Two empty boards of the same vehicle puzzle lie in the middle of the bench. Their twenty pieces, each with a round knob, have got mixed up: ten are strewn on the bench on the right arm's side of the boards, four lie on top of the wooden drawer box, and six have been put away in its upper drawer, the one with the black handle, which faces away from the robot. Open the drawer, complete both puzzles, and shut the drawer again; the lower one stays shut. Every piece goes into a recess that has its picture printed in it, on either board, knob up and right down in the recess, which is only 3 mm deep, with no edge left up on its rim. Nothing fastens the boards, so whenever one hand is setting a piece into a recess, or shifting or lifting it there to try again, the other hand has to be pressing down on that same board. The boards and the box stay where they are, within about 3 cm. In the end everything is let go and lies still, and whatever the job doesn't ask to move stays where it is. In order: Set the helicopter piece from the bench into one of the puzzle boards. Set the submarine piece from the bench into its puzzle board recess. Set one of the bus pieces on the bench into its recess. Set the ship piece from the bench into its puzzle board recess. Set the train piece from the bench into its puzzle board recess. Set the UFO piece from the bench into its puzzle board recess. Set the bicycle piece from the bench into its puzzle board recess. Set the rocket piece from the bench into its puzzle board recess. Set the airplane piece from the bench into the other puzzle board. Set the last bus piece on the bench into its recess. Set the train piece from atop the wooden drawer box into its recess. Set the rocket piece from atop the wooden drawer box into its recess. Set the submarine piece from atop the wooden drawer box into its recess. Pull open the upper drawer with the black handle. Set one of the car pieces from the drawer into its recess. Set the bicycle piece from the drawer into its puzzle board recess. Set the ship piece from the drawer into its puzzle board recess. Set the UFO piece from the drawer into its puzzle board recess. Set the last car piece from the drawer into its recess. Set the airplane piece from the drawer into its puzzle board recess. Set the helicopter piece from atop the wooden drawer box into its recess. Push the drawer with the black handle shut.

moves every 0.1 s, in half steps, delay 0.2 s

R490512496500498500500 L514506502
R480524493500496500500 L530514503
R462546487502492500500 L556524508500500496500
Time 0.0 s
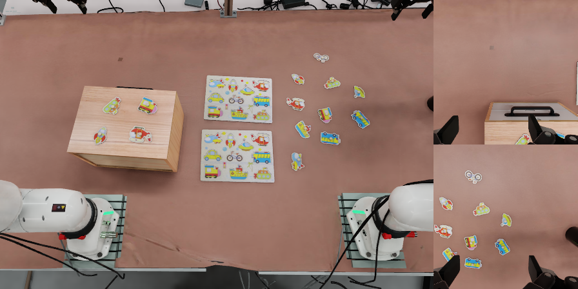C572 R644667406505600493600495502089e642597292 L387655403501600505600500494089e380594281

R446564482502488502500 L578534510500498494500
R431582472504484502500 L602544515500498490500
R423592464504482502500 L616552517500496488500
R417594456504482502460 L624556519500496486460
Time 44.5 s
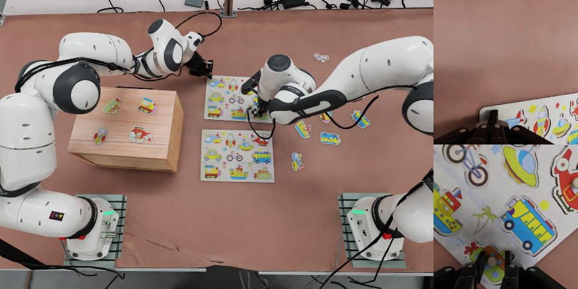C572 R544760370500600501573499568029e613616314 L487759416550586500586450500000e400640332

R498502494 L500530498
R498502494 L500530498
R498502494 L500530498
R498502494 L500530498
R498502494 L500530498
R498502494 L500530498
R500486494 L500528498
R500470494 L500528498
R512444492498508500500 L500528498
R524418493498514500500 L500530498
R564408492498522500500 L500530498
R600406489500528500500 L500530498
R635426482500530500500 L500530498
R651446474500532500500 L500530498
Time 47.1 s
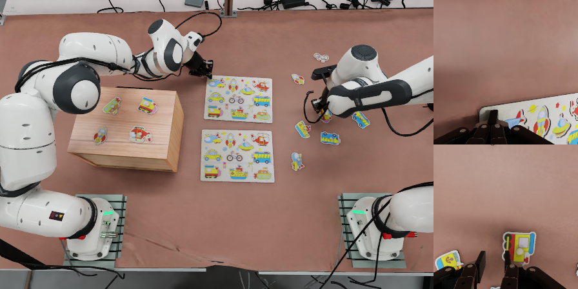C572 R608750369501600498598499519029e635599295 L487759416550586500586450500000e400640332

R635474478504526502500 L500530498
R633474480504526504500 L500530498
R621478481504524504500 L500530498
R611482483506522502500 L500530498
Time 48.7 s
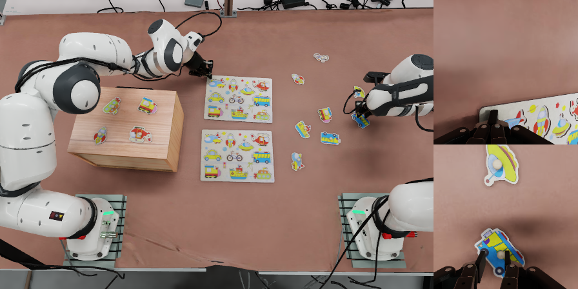C572 R648756365501600498599499488029e644598295 L487759416550586500586450500000e400640332

R506490498 L500530498
R506490498 L500530498
R506490498 L500530498
R506490496 L500530498
R504490494 L500530498
R502490494 L500530498
R500490494 L500530498
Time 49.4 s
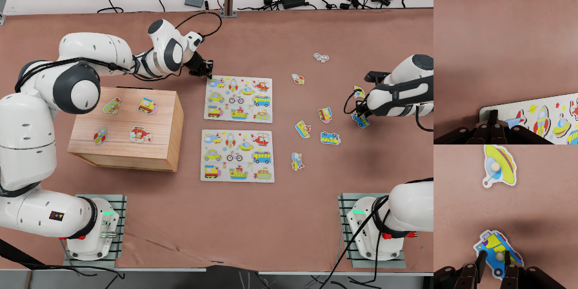C572 R649756366501600499599499488029e644598295 L487759416550586500586450500000e400640332

R498490494 L500530498
R498490494 L500530498
R498490494 L500530498
R498490494 L500530498
R498490494 L500530498
R498490494 L500530498
R500490496 L500530498
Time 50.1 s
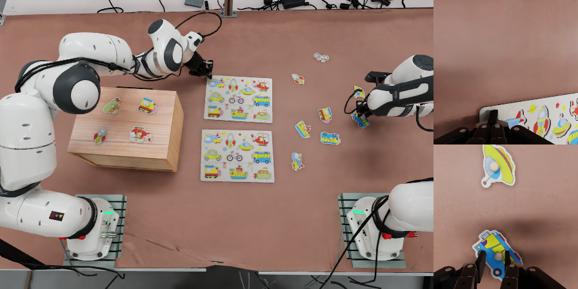C572 R649756365501600500599499488029e644598295 L487759416550586500586450500000e400640332

R500492496 L500530498
R500496498 L500530498
L500530498
L500530498
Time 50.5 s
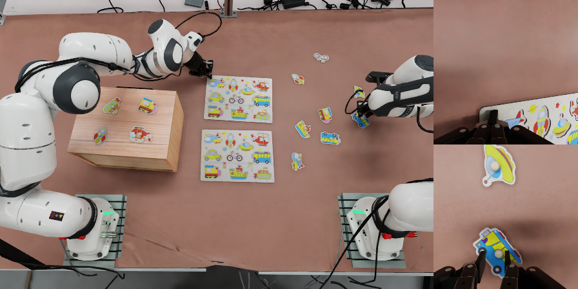C572 R649754365500600500599500488029e644598294 L487759416550586500586450500000e400640332

L500530498
L500530498
R504508500 L500530498
R508516500 L500530498
R508516500 L500530498
R506522502 L500530498
R504528504 L500530498
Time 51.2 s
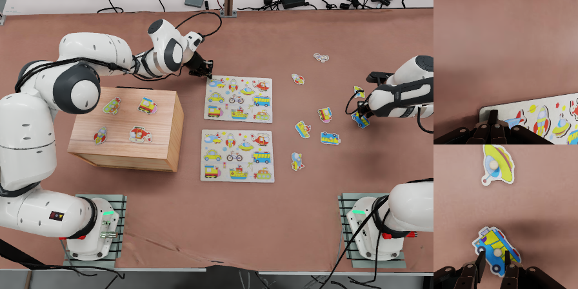C572 R649754365500600500599500488029e644598293 L487759416550586500586450500000e400640332

R502528504 L500530498
R500530504 L500530498
R502530504 L500530498
R502530506 L500530498
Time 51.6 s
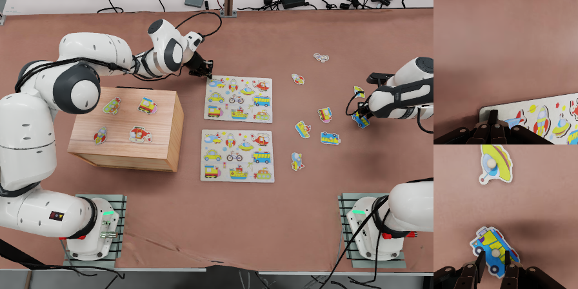C572 R650756364500600501599500488029e645598294 L487759416550586500586450500000e400640332

R502528506 L500530498
R502526506 L500530498
R502524508 L500530498
R502522508 L500530498
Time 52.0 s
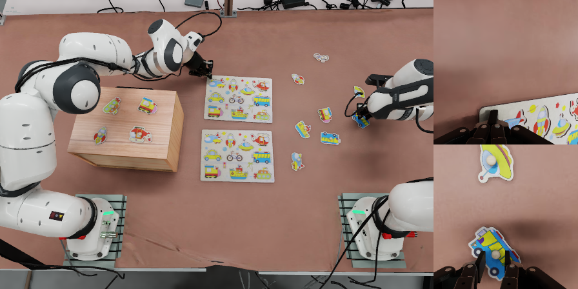C572 R649758364500600501599500488029e645599296 L487759416550586500586450500000e400640332

R504522508 L500530498
R504520508 L500530498
R504518508 L500530498
R504518508 L500530498
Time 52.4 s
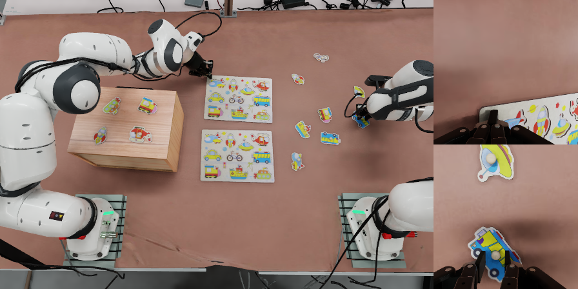C572 R649759364500600501599500488029e645599297 L487759416550586500586450500000e400640332

R504516508 L500530498
R504516508 L500530498
R504516508 L500530498
R504516508 L500530498
R504516508 L500530498
R502516510 L500530498
R502512510 L500530498
R502508510 L500530498
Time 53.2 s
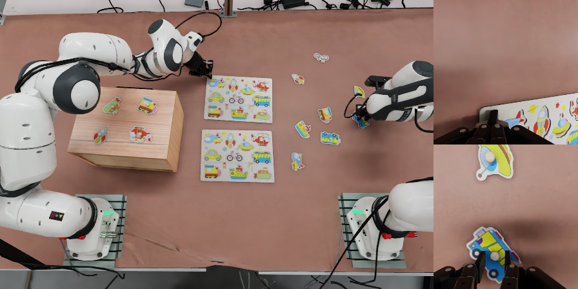C572 R650760364500600500599500488029e645600298 L487759416550586500586450500000e400640332

R500502508 L500530498
R500504504 L500530498
R500504504 L500532498
R500504504 L500532498
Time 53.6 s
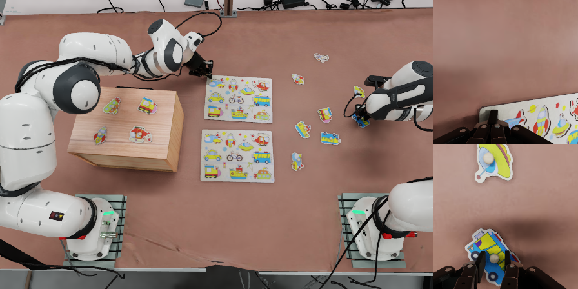C572 R650760365500600501599500488029e645600299 L487759416550586500586450500000e400640332

R500504504 L500532498
R500502504 L500530498
R500502504 L500530498
R500504504 L500530498
R500504502 L500530498
L500530498
L500530498
L500530498
L500530498
L500530498
R500502502498500500471 L500530498
R500502502498500500471 L500530498
R500504500498500500472 L500530498
R498504494498500500487 L500530498
R498504494498500500488 L500530498
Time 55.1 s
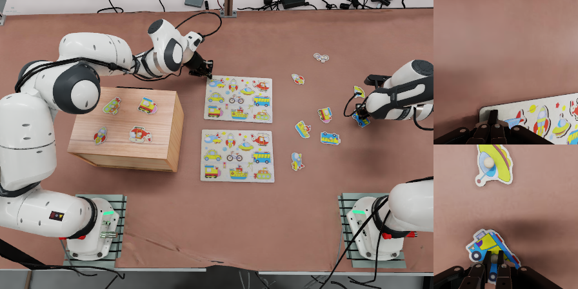C572 R650760366500600501599500488012e645600299 L487759416550586500586450500000e400640332

R498504494498500500488 L500530498
R498504494 L500530498
R498504494 L500530498
R498504494 L500530498
R498504494 L500530498
R498504494 L500530498
R498504494 L500530498
R498504494 L500530498
R498504494 L500530498
R498504494 L500530498
R498504494 L500530498
R498504494 L500530498
R498504494 L500530498
R498488494 L500530498
R498470494 L500530498
R486442496498492500490 L500530498
R476414497498486500490 L500530498
R438402506500478500490 L500530498
R404400511502472500490 L500530498
R376424513502468500490 L500530498
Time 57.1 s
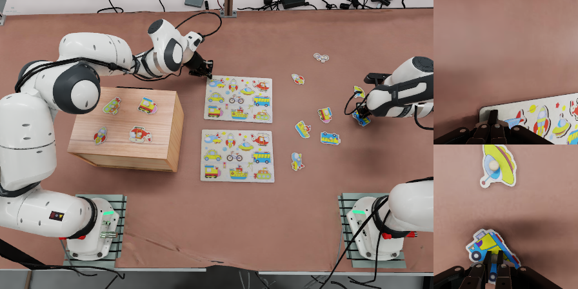C572 R648755367500600499600500494012e644599296 L487759416550586500586450500000e400640332

R364448512500468500490 L500530498
R362468512500468500490 L500530498
R365480516498470500490 L500530498
R367484520498472500490 L500530498
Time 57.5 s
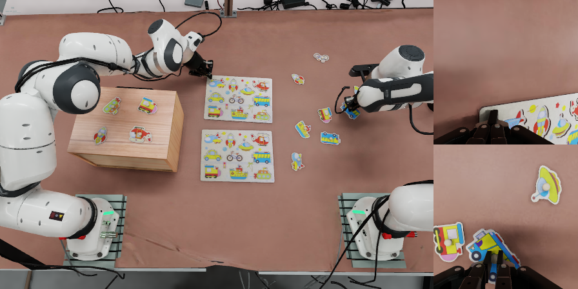C572 R629748370500600501599500512012e639597291 L487759416550586500586450500000e400640332

R367490524498472500490 L500530498
R367494528498472498490 L500530498
R367494528498472498490 L500530498
R365494528498474498490 L500530498
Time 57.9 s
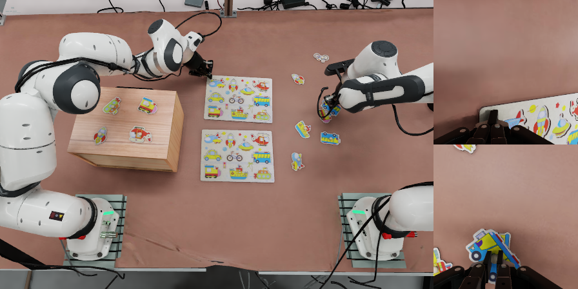C572 R608746373499600502595500530012e635598294 L487759416550586500586450500000e400640332

R365494528498474498490 L500530498
R365492528498474498490 L500530498
R365492530498472498490 L500530498
R365490530498472498490 L500530498
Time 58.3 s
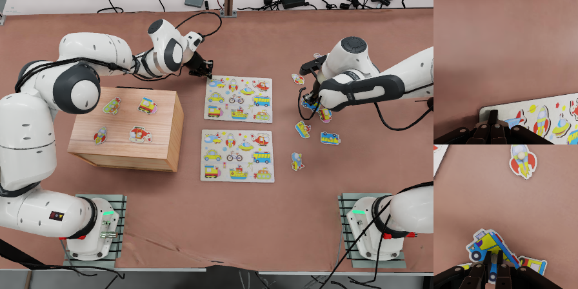C572 R588747377499600502589500546012e630602300 L487759416550586500586450500000e400640332

R363490532498472498490 L500530498
R363490532498472498490 L500530498
R363492532498472498490 L500530498
R373498530498474498490 L500530498
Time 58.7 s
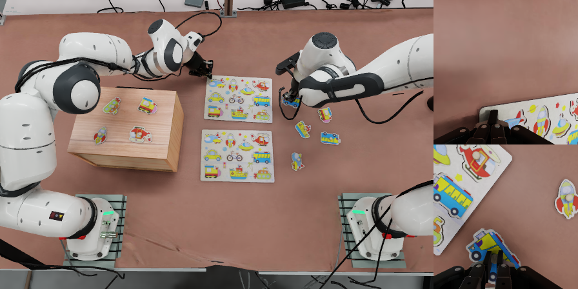C572 R571747380499600501581500558012e625606306 L487759416550586500586450500000e400640332

R383502529498476498490 L500530498
R407512523498478500490 L500530498
R425520520498480500490 L500530498
R452524515498484500490 L500530498
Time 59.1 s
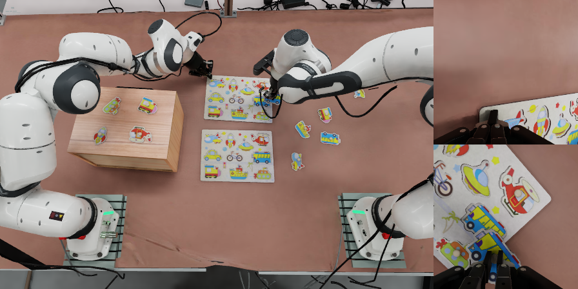C572 R550749384499600501572500570012e618614314 L487759416550586500586450500000e400640332

R470524511498488498490 L500530498
R482516507500492498490 L500530498
R490508508 L500530498
R492498506 L500530498
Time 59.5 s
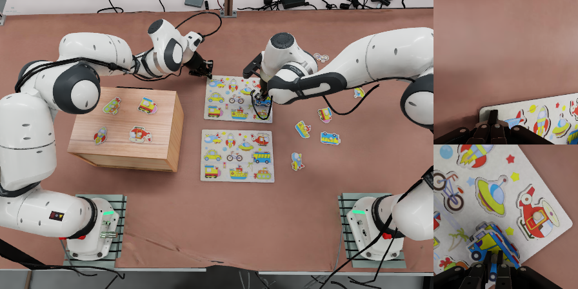C572 R545756385500600500567500574012e615619319 L487759416550586500586450500000e400640332

R492490506 L500530498
R492484506 L500530498
R492480508 L500530498
R492480508 L500530498
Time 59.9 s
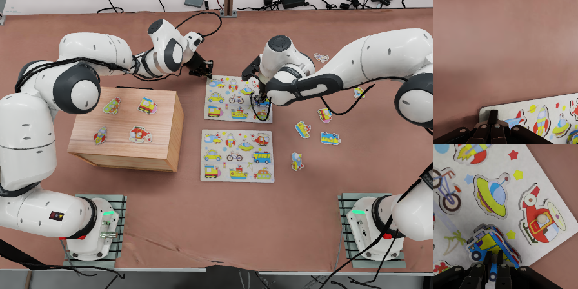C572 R545758385500600499566500575012e614621320 L487759416550586500586450500000e400640332

R492480508 L500530498
R492480506 L500530498
R492480506 L500530498
R494482504 L500530498
R496484502 L500530498
R498486502 L500530498
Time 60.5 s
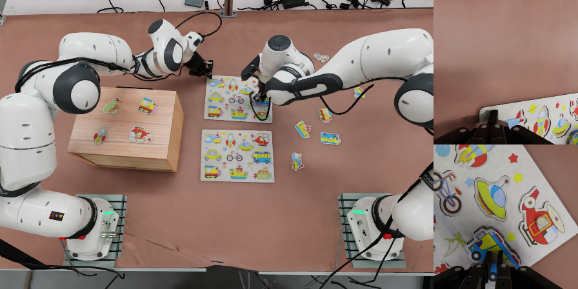C572 R544758386500600500566500575012e614621320 L487759416550586500586450500000e400640332

R498486502 L500530498
R498486502 L500530498
R498486502 L500530498
R498486502 L500530498
R498486502 L500530498
R500486500 L500530498
R502488498 L500530498
R504490496 L500530498
R504490496 L500530498
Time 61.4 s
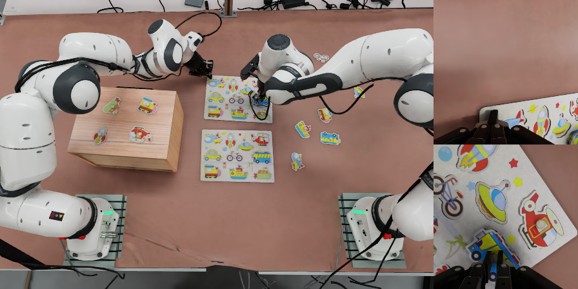C572 R543757387499600501566500575012e614621320 L487759416550586500586450500000e400640332

R504490496 L500530498
R504490496 L500530498
R504490496 L500530498
R504490496 L500530498
R504492496 L500530498
R506494496 L500530498
R506498494 L500530498
R506500492 L500530498
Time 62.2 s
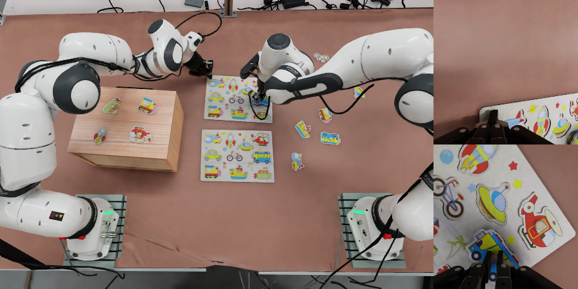C572 R543756387499600501566499575012e614621320 L487759416550586500586450500000e400640332

R506500492 L500530498
R506500492 L500530498
R506500492 L500530498
R506500494 L500530498
R506500494 L500530498
R504498496 L500530498
